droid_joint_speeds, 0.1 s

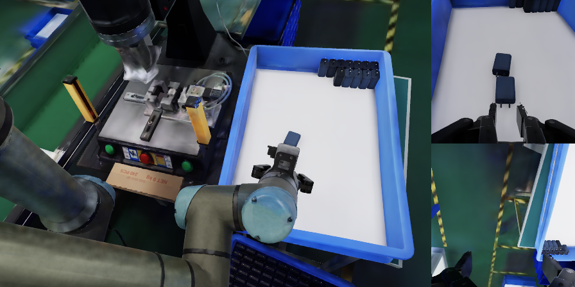R joints 46 -127 110 -95 -70 -41, 375 -437 422, 49 0 -87, -3 100 -1, 87. L joints 11 -82 132 -151 -54 109, 372 -2 89, 61 -4 -79, -7 -100 0, 28. Camera 76 -3 740, 44 26 -86, 28 -95 -14

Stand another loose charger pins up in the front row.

[0.00, 0.00, 0.00, 0.00, 0.00, 0.00, 0.00, 0.05, 0.14, 0.01, -0.18, -0.01, 0.06, 0.68]
